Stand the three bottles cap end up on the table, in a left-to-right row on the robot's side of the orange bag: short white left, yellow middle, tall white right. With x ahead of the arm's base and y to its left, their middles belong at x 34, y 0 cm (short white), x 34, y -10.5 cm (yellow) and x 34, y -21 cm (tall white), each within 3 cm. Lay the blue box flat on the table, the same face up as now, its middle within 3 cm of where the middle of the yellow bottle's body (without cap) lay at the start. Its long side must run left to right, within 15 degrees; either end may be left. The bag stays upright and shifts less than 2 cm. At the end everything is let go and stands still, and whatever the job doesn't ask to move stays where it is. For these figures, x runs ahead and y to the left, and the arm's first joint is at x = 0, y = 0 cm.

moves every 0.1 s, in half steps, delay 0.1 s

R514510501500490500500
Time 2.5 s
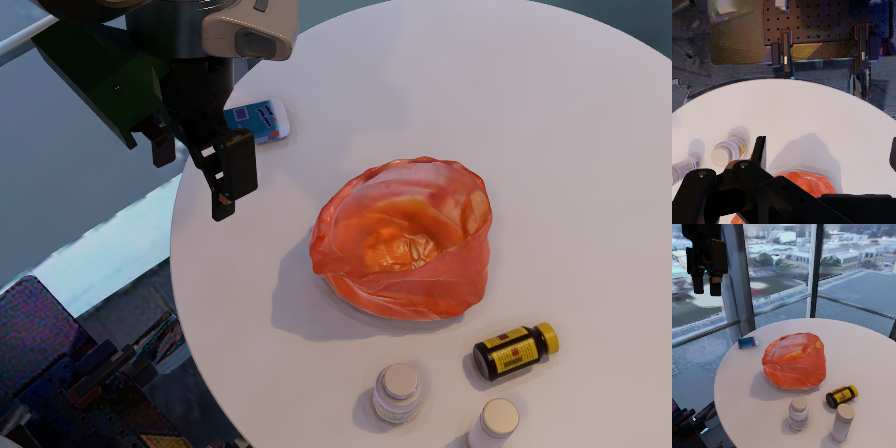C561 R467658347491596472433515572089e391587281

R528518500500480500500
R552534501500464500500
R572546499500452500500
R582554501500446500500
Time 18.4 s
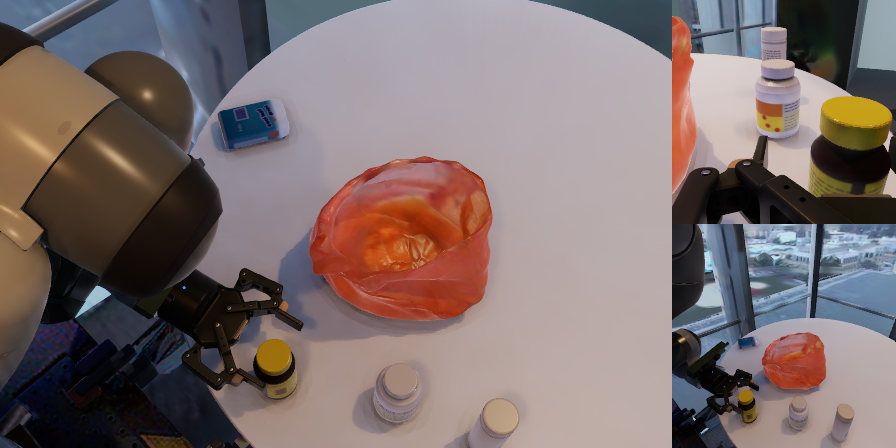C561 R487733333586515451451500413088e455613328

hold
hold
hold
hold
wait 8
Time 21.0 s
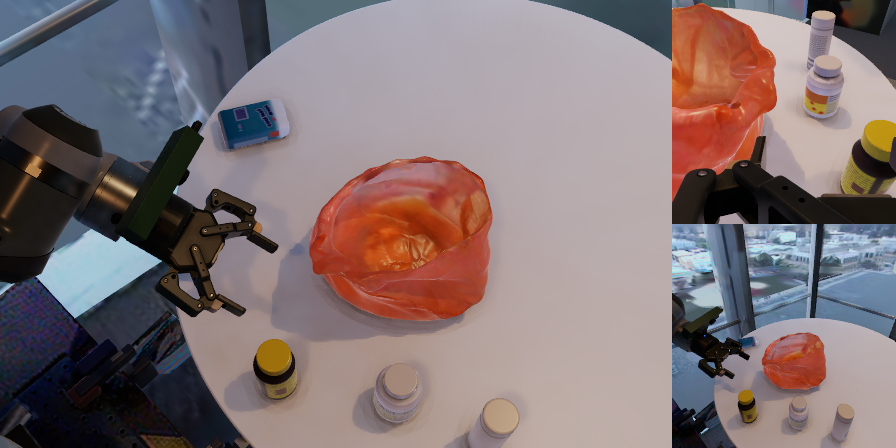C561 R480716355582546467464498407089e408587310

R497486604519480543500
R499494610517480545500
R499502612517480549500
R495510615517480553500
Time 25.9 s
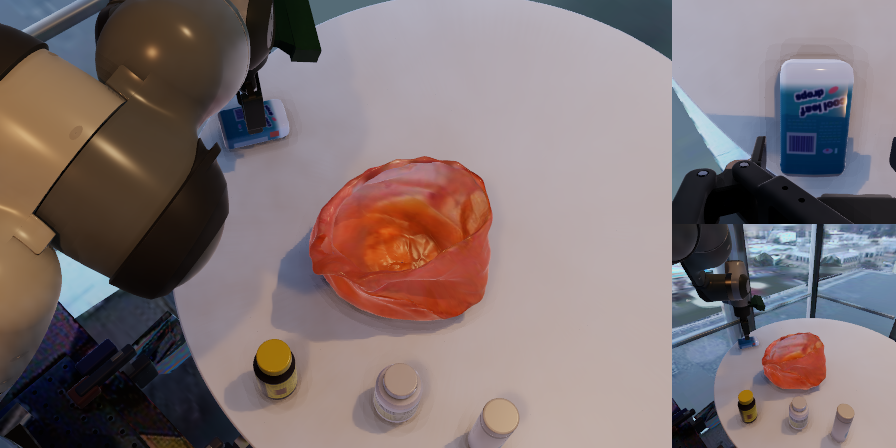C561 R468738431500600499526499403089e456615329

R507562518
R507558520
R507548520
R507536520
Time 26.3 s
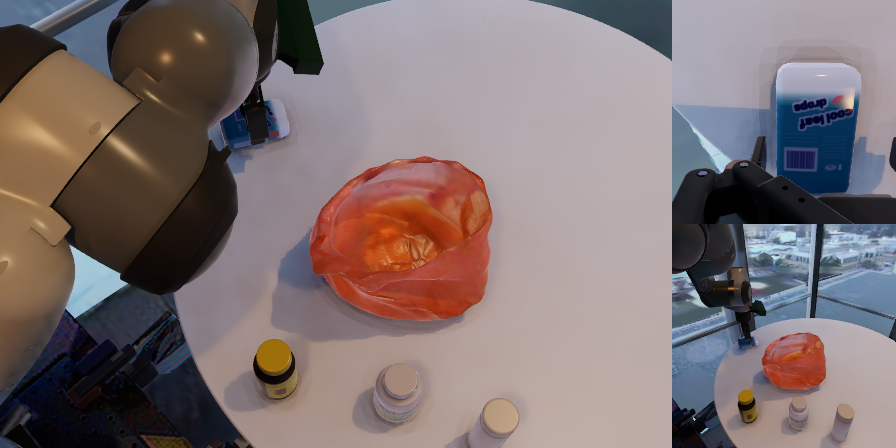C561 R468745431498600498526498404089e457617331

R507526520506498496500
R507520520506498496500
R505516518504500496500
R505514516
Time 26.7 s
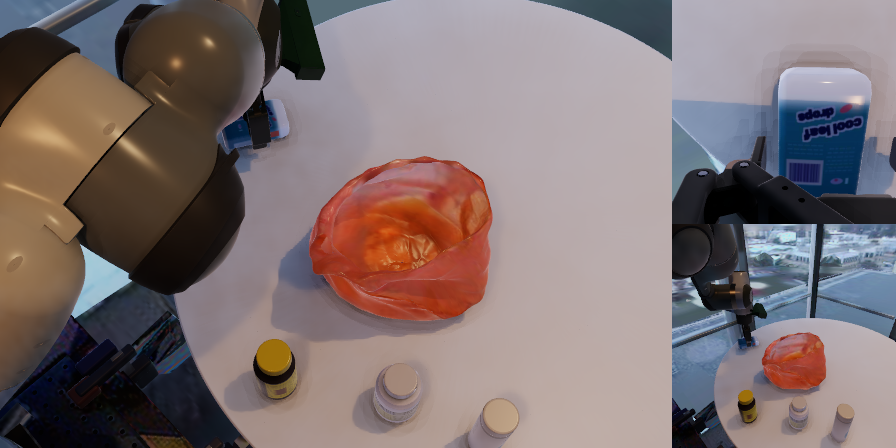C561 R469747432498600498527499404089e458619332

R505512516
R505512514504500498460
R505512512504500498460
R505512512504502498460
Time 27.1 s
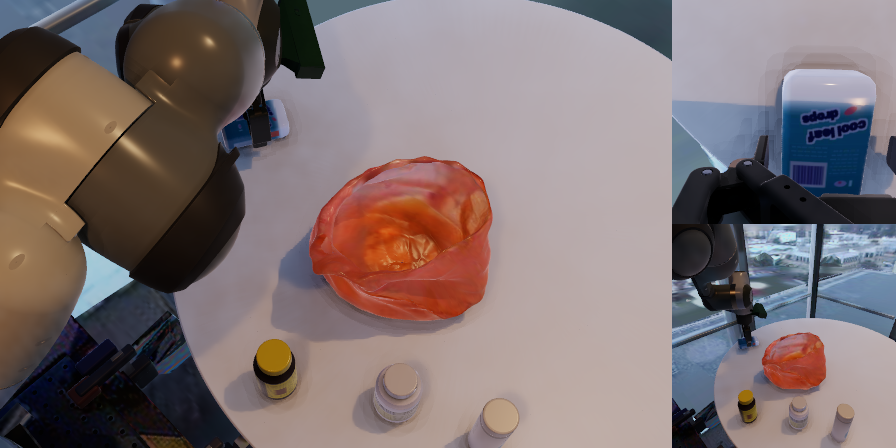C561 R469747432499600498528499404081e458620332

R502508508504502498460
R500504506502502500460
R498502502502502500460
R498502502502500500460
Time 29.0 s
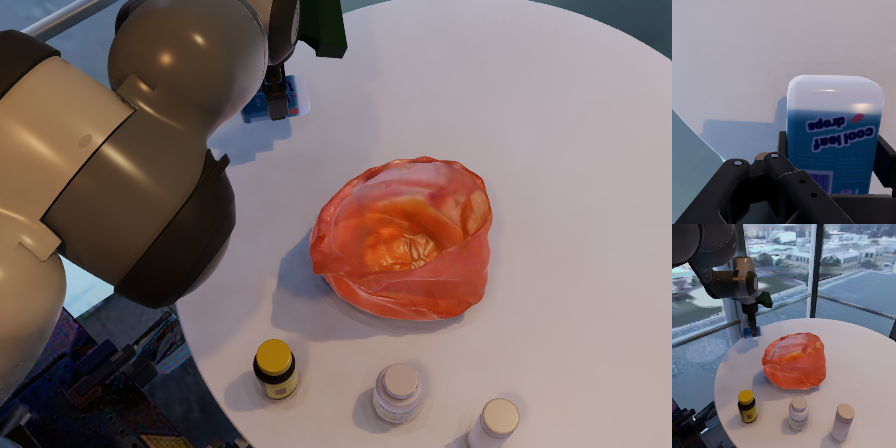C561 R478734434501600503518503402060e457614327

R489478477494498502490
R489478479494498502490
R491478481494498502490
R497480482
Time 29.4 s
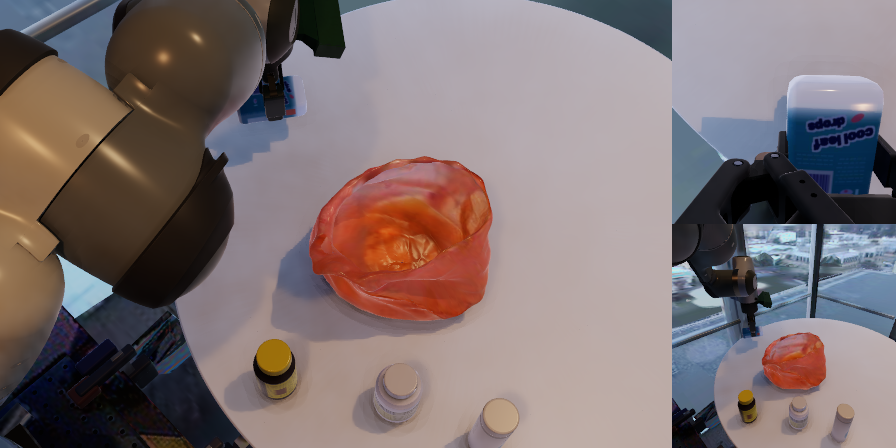C561 R477732432500600501517501402060e457613326

R499488488
R502496494
hold
R500504502
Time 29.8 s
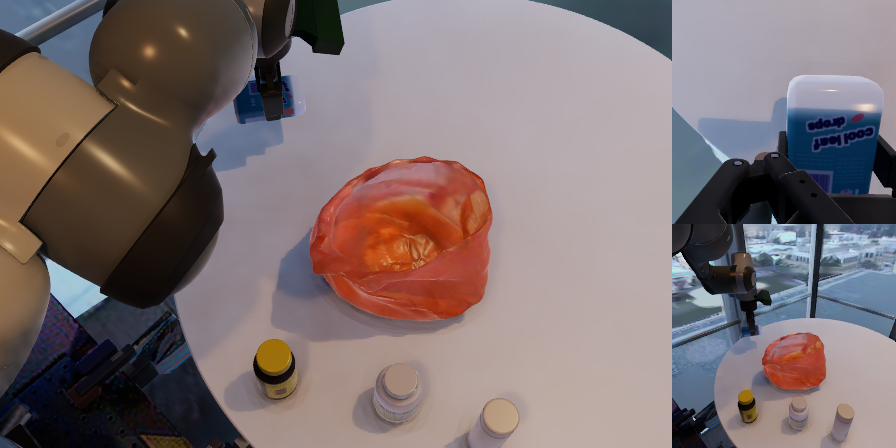C561 R477730431500600500518500402060e455612325

R500504504
R500502504
R500502504
R500502504
R500502504
R500502504
R500502504
R500502504
R518484495502506500490
R535466486502510500490
R564438466502520500490
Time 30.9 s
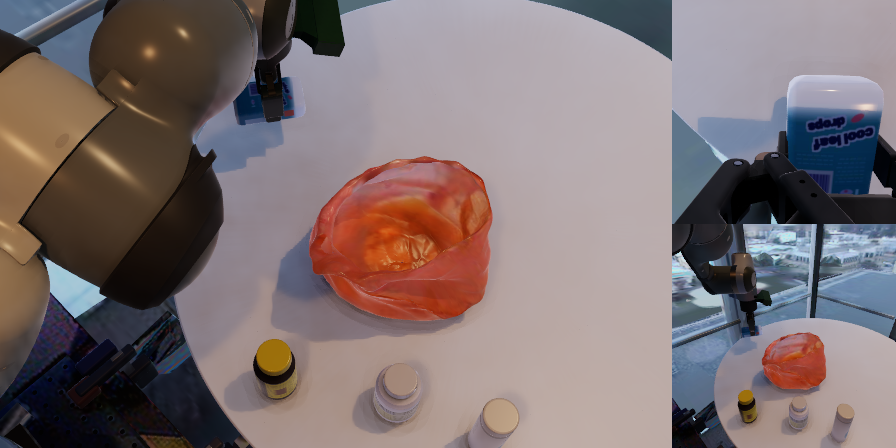C561 R477730430500600500517500401060e455611324

R587414448500524498490
R598404434498528498490
R598404426498528496490
R584416429498526496490
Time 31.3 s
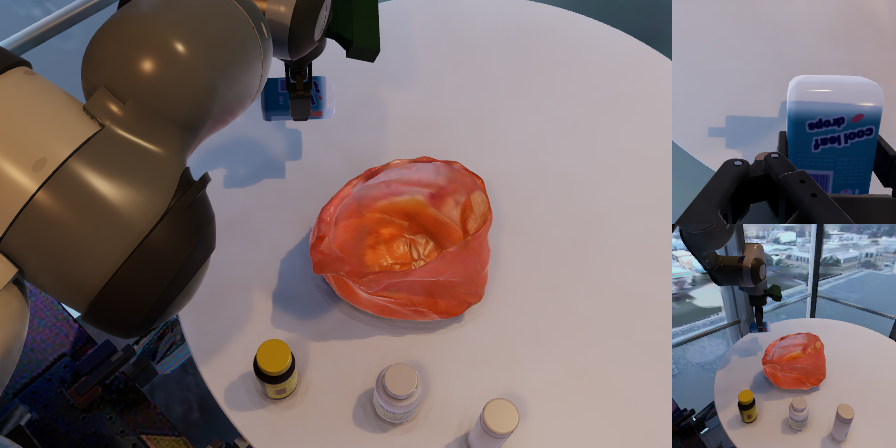C561 R490721424498600501504501400060e455608318

R570430433498524496490
R560440436496522498490
R558448436496520498490
R558450436496520498490
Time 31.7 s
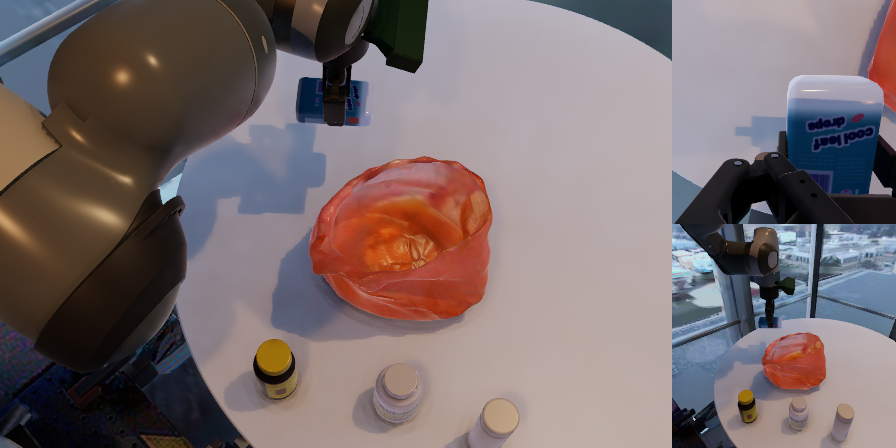C561 R503710413499600501490501400060e452603312

R562450436498522498490
R564450434498522498490
R566452432498522498490
R566454430498522498490
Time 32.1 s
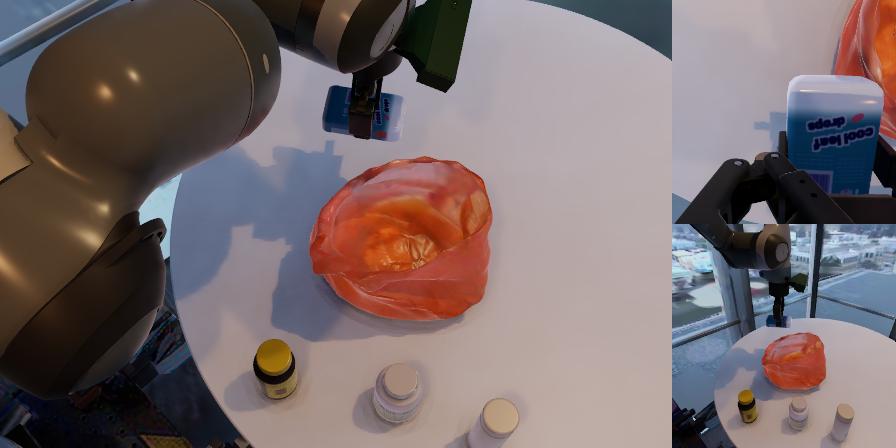C561 R511705405499600502480501402060e450600308

R566456430498522498490
R566460428496522498490
R566462428496520498490
R566466428496520498490
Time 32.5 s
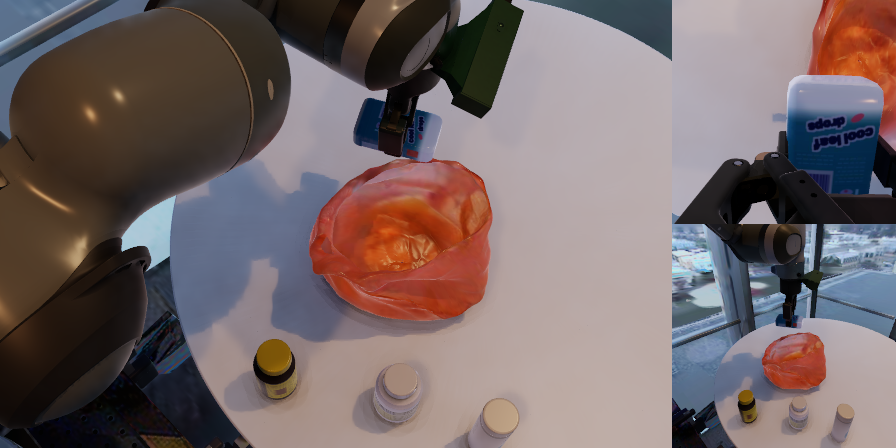C561 R522700393499600501468501405060e449599304

R565468426498520498490
R567472426498522500490
R567474424498522500490
R565478422498520500490e498498492
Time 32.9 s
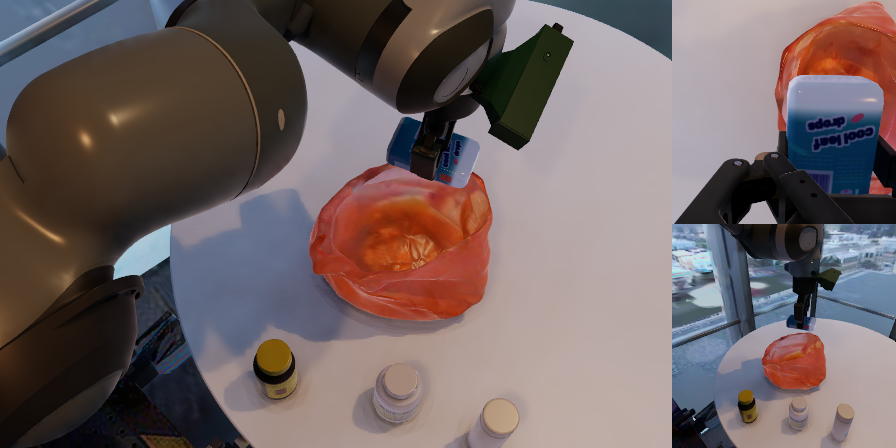C561 R531698384500600501460501409060e449598302

R563482424498520500490e501500492
R563488422498518500490
R561492424496518498490
R559498424498518500490
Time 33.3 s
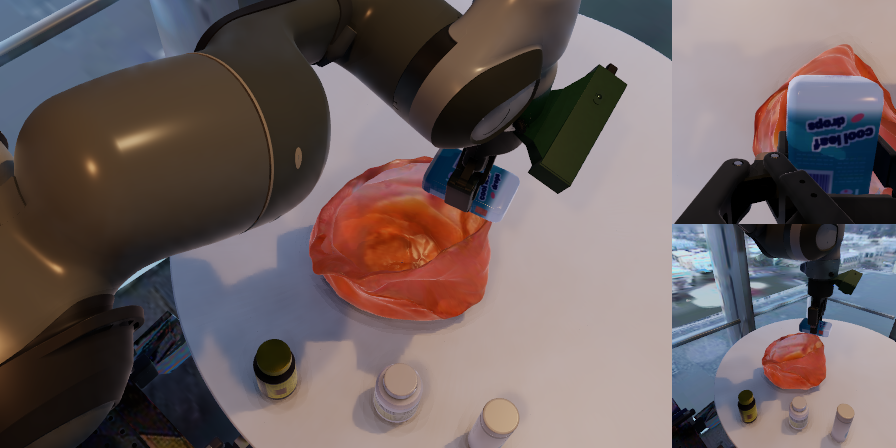C561 R542697371500600501450501414060e450599299

R559506424498518500490
R559516424498516500490
R560526428500516502490
R560538432500516502490
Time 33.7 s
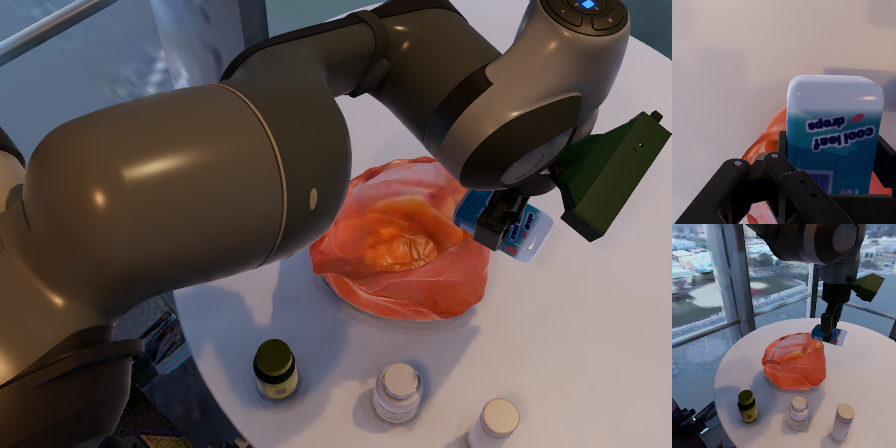C561 R549698360500600500443500418060e451599297

R560548436500514500490
R559560442500512500490
R557570444500512498490
R551580451500510496490
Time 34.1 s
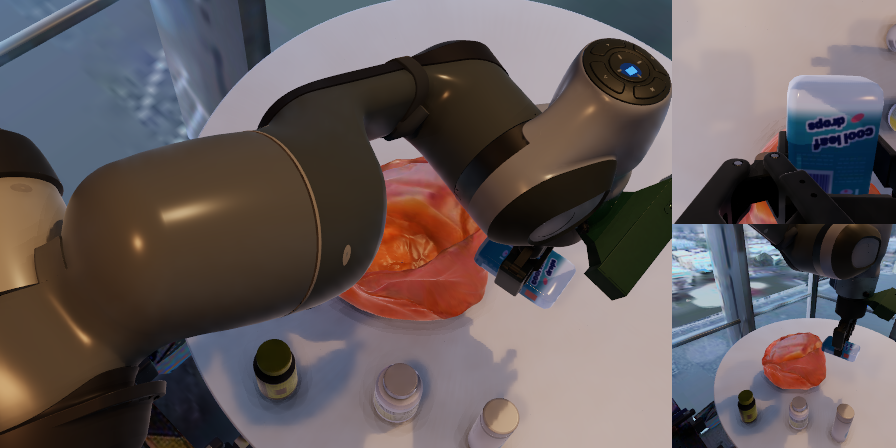C561 R555705348498600501436499423060e455602294

R545586455498510496490
R536592464498510496490
R528598470498510496490
R519602479498510496490
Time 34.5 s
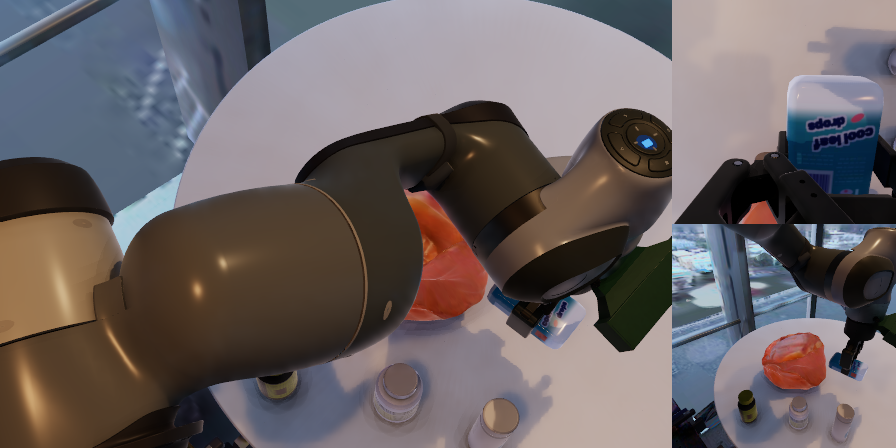C561 R560718342498600502433500426060e461607292

R511604483496510494490
R501604492496508494490
R496598498496506494490
R496576502496504496490
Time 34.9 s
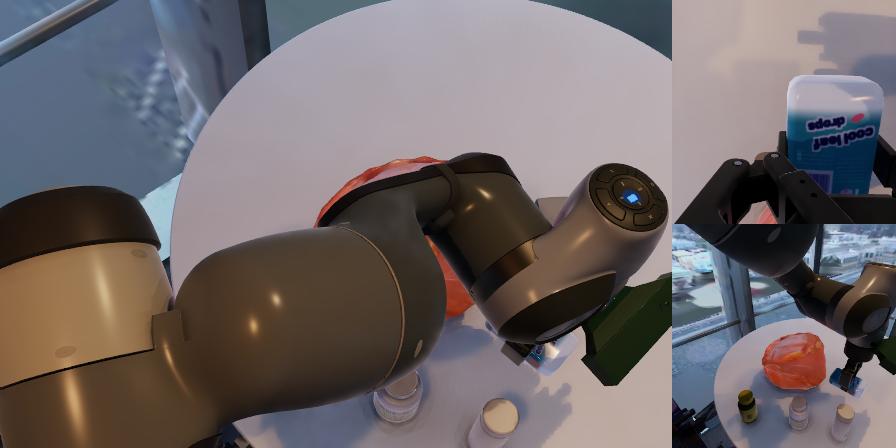C561 R560732340498600502431500428060e465612290

R498564502496504496490
R500552502496504494490
R502548502496502494490e513516517
R502538502494502494490
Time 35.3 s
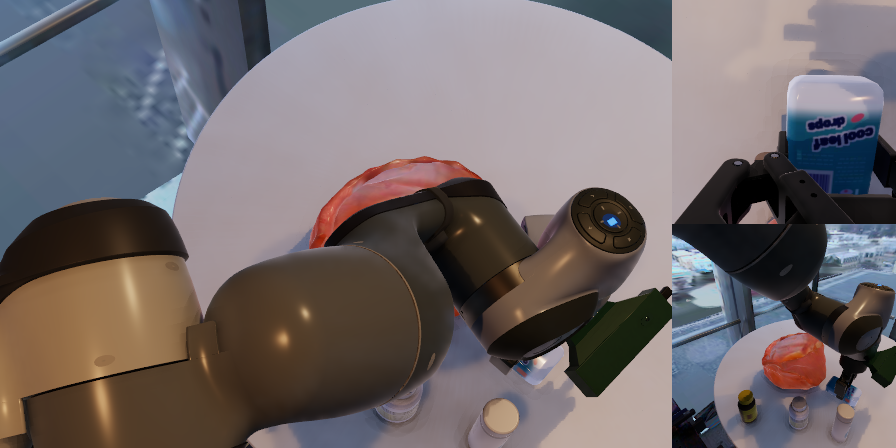C561 R559740340498600503430500428060e468615291

R502536502494502494490
R502530504496502494490
R504530502496502496490
R504530498496502496490
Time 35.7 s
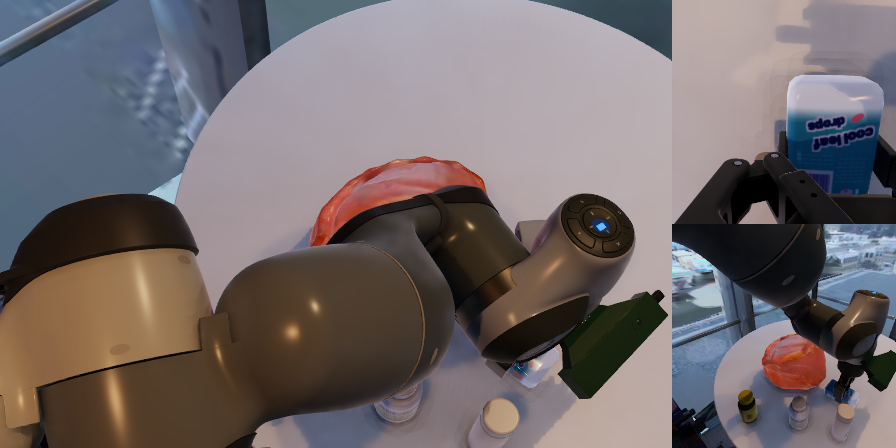C561 R558743341498600502430500428060e469616292

R506530498496502496490
R508528499496502494490
R508526499496502494490
R508522501496502494490
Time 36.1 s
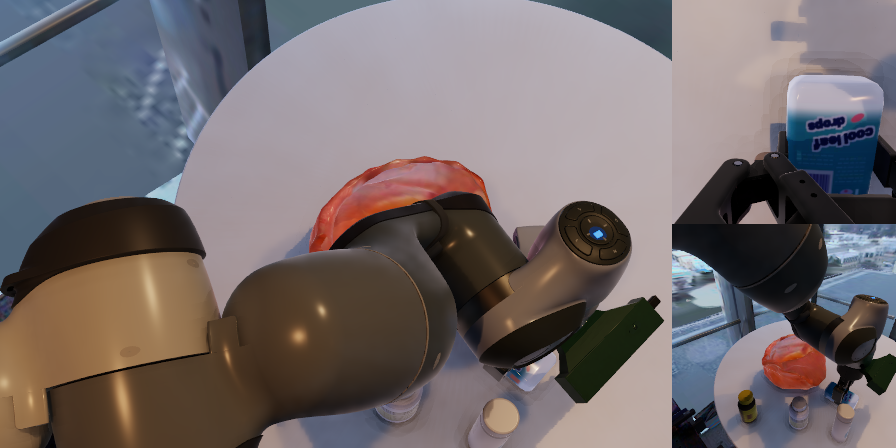C561 R558746340498600502430500428060e470617292

R506518502496502494490
R506516500496502494490
R506514500496502496490
R506512500496502496530
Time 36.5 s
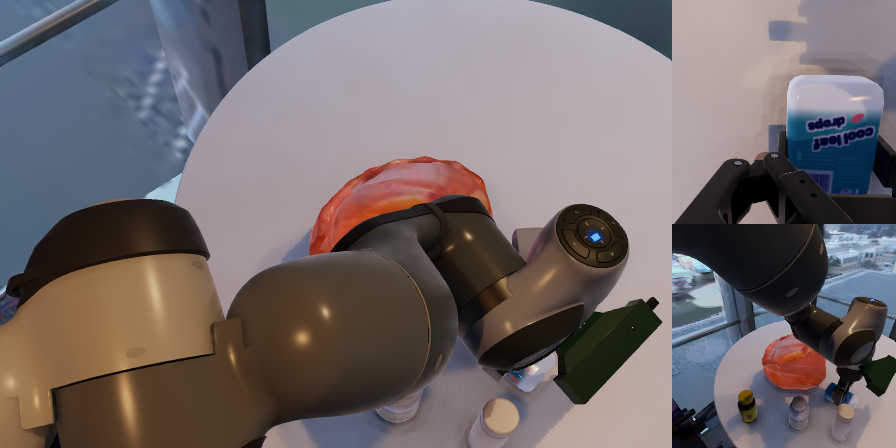C561 R558747341498600502430500428060e470618292

R506512500496502496530
R506510500496502496530
R504508502498500498522
R502506500498500498513
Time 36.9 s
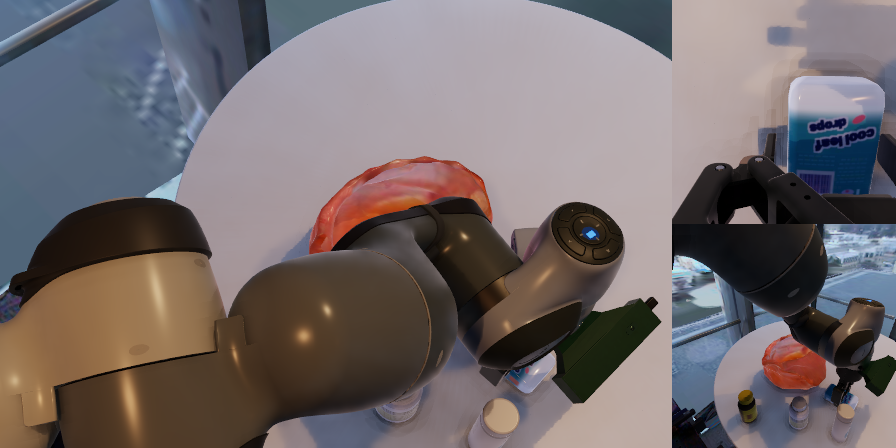C561 R559748341500600501430500429084e471618293

R502504500500500500505
hold
hold
hold
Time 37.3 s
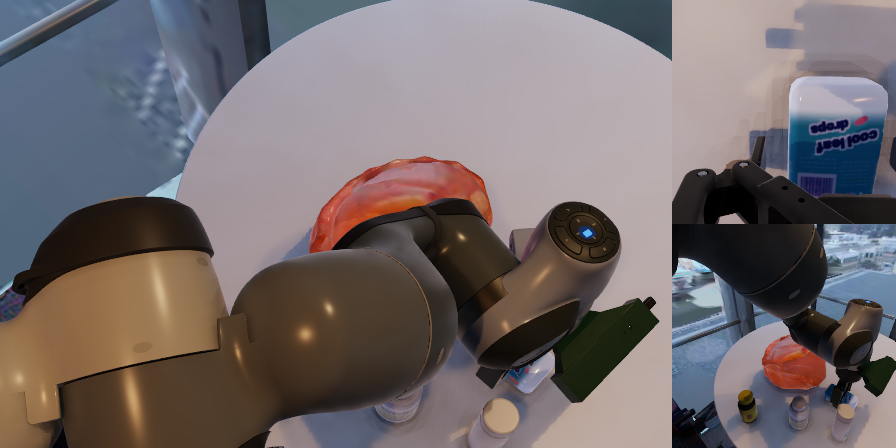C561 R559749341500600500430500429089e471618293

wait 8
R498472500500502500500
R498444500500506500500
R494404496500522500500
R485372489498540502500
R470360474498550502500
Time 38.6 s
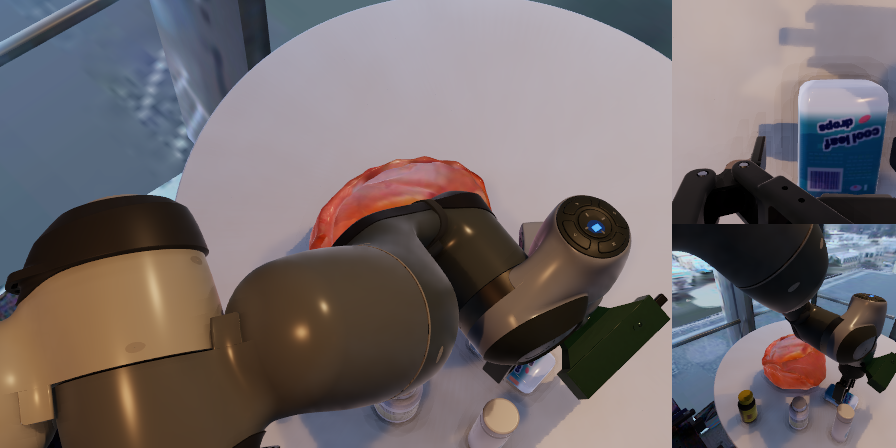C561 R561741341501600502424502435089e468615293

R460362462496556504500
R444388443498558504500
R431412428498560504500
R425440415498560504500
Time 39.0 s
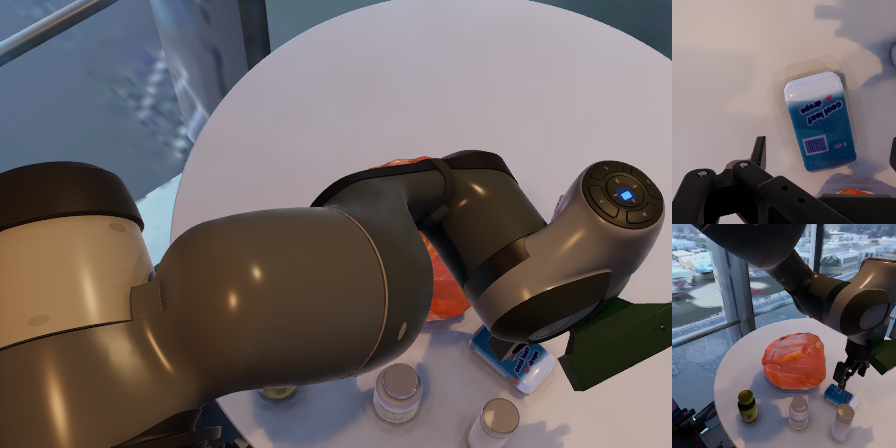C561 R561725337502600502411502455089e461607293

R424460409496558504500
R435474428496542504500
R442480436496538502500
R448484445498534502500
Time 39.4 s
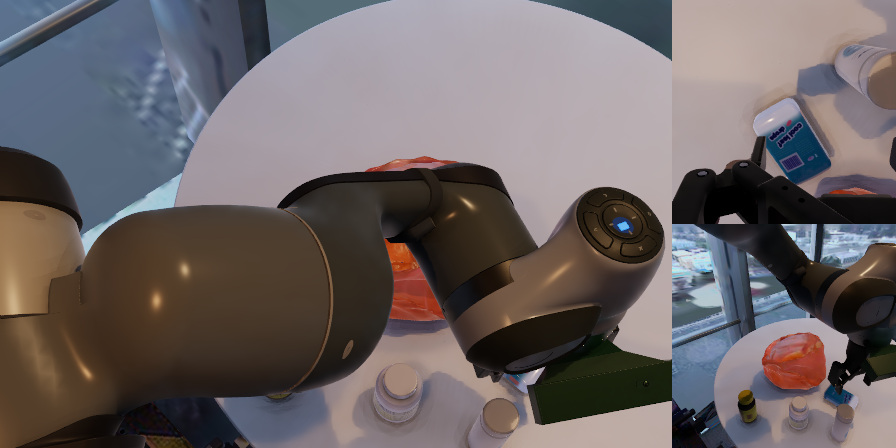C561 R555719325500600501402501481089e453601291

R453484449498534502500
R459486460500526500500
R464486466500522500500
R466488470500520498500
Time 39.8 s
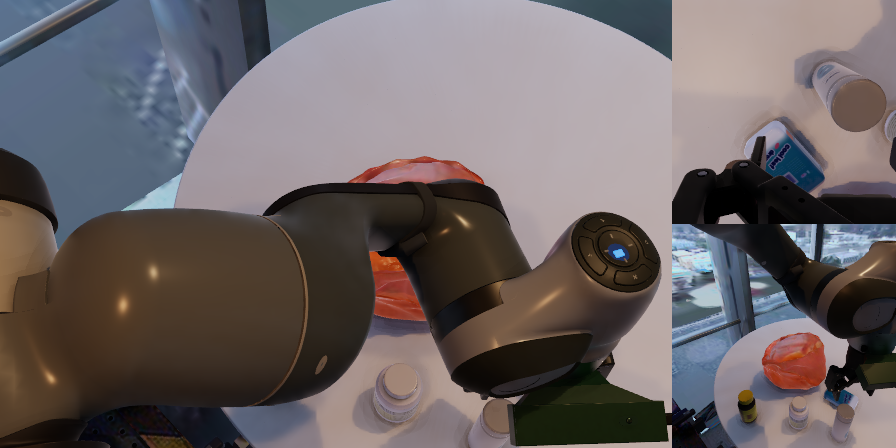C561 R553718319499600500400499493089e450599290

R468488472500518498500
R470488474500518498500
R473488478500516498500
R473490478500514498500
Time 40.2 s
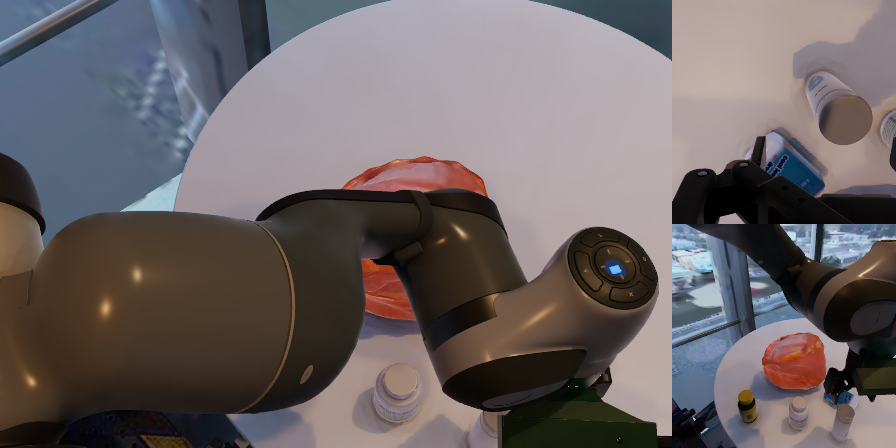C561 R551718316499600500400499501089e448597290

R473490478500514498500
R473492480500514498500
R475490486500510498500
R475490490500508498500
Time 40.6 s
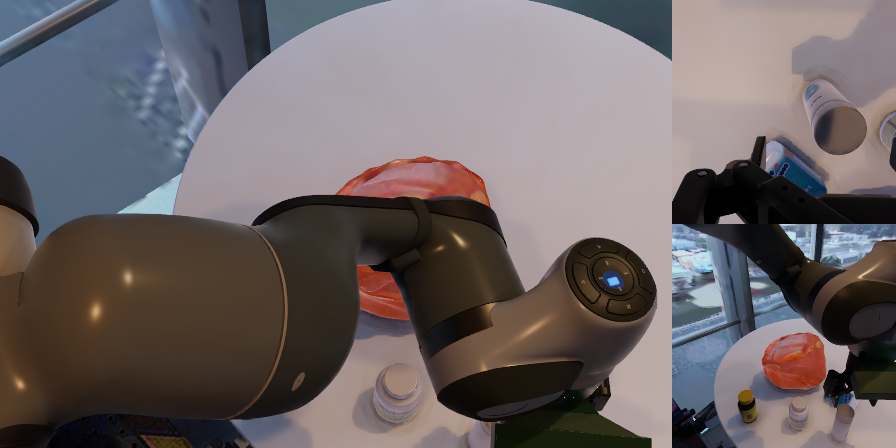C561 R550718313499600500400499506089e447597289

R478490493
R478490495
R478490495
R482492495
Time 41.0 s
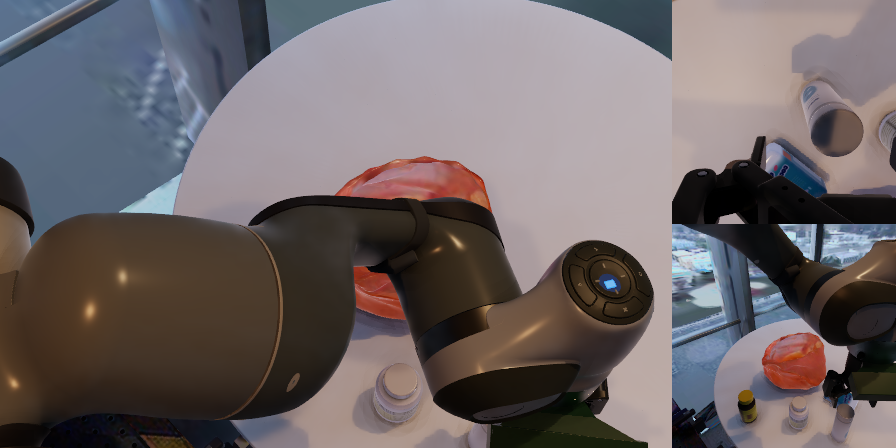C561 R550718313500600500400500507089e446596290

R486492495
R492496497
hold
hold
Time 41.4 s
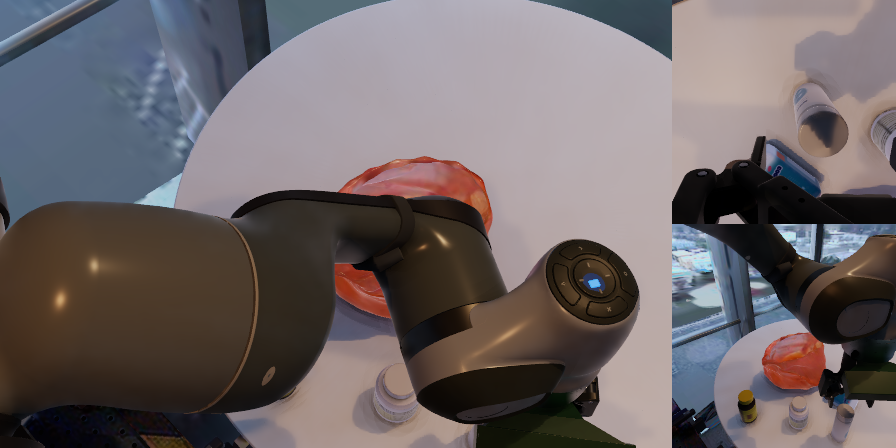C561 R547717312500600500400500508089e444595290

R504504502
R506504502
R506504502
R506504502
R506504502
R506504502
R506504502
R506502502
R506502502
R506500502
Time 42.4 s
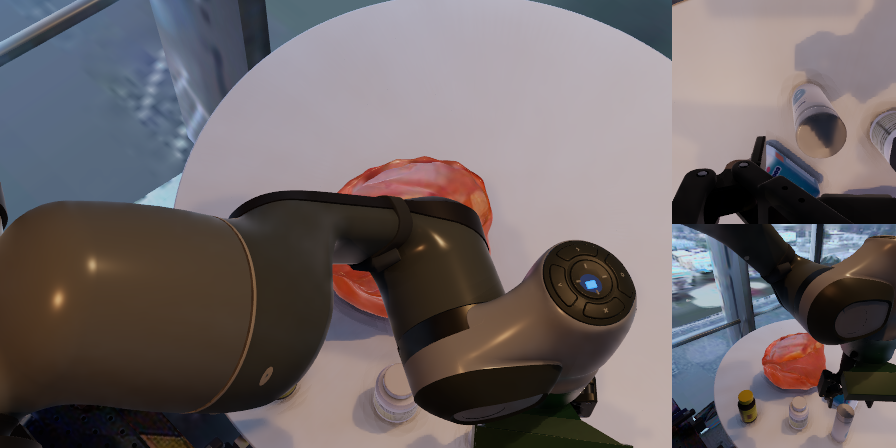C561 R547717312500600500400500509089e444595290

R504500502
hold
hold
hold
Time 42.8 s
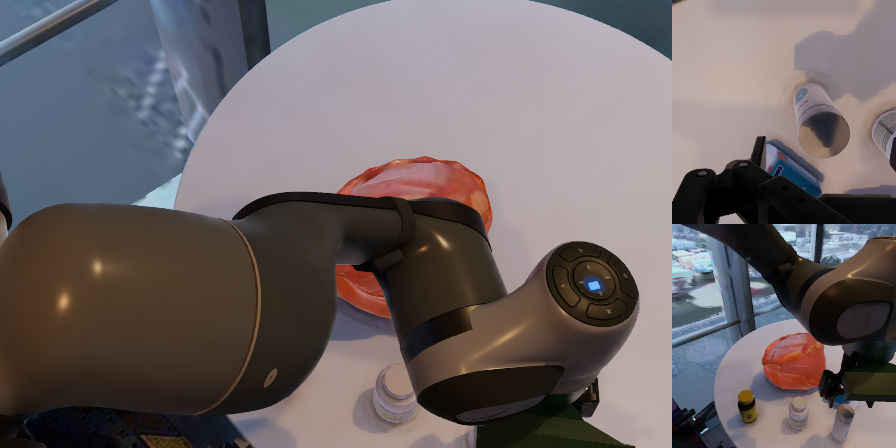C561 R548717313500600500400500509089e444595290

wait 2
R498520500
R498542502
R498560502
R498572500
R498566498
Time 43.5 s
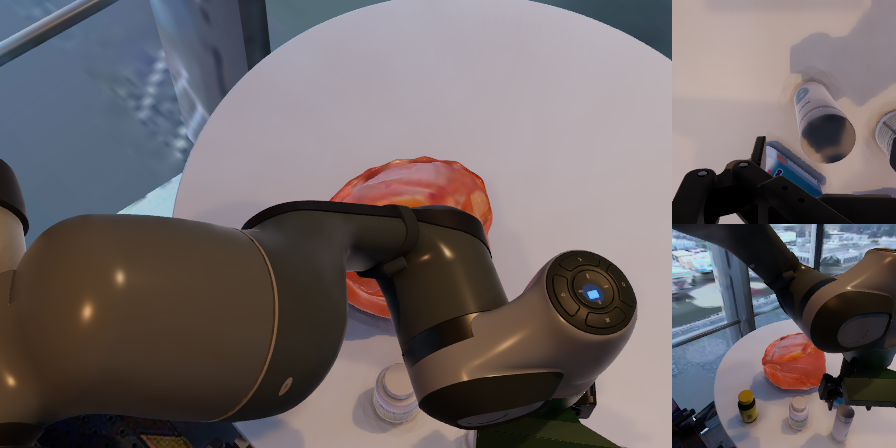C561 R548722313500600502400500508089e447597289

R496554496
R496536496
R496522496
R496510496
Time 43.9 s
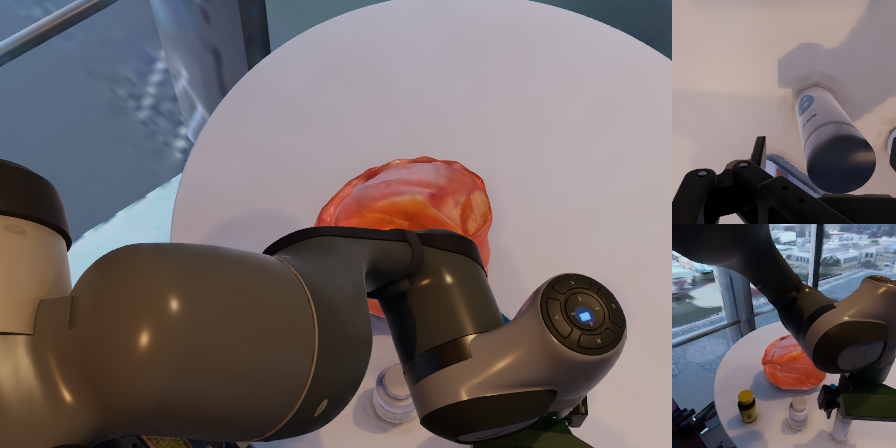C561 R548730313499600502400499509089e451600288

R496506496
R496504494
R496504494
R496504494496498498460
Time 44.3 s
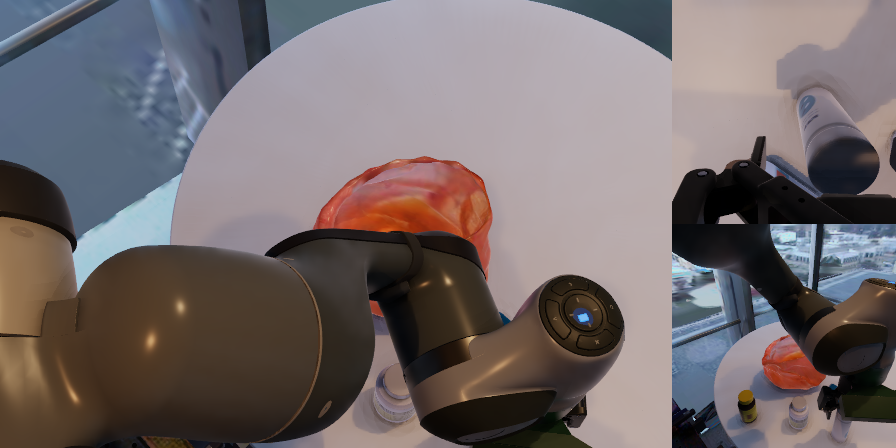C561 R548731313499600502400499509089e452600288

R496504494496498498460
R494504496496500498460
R494502498498500498460
R494500498498500500460
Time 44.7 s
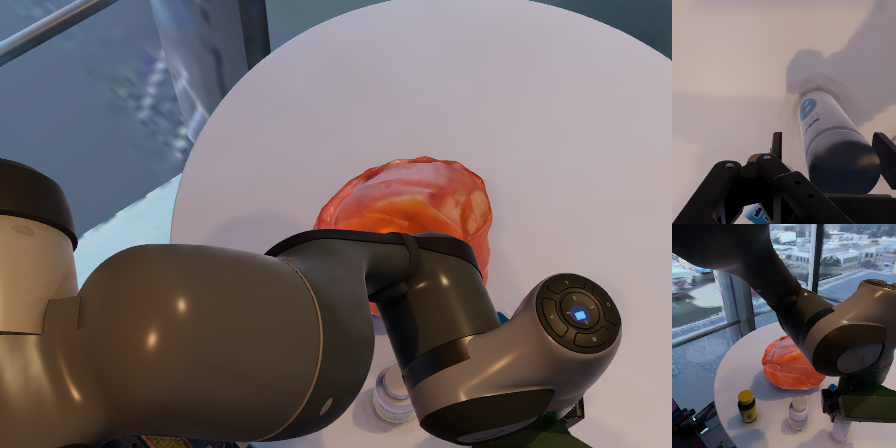C561 R548731313500600501400500508063e452600288

R496498498498500500460
R498496498500500500460
R498496498500500500460
R498496498500500500460
